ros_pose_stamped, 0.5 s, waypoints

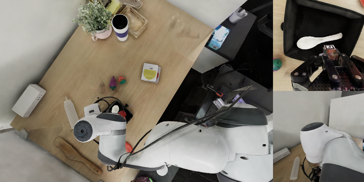R 636 355 63, -2 -2 -100, -5 100 -2, 25. Camera 537 194 902, 4 -7 -100, -86 -51 0
pose: {position: {x: 0.6357, y: 0.3552, z: 0.0634}, orientation: {x: 0.025, y: -1.000, z: 0.008, w: 0.010}}
gripper: {position: 0.0247}

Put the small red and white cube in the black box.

pose: {position: {x: 0.6422, y: 0.3573, z: 0.0412}, orientation: {x: 0.025, y: -1.000, z: 0.003, w: -0.002}}
gripper: {position: 0.0000}
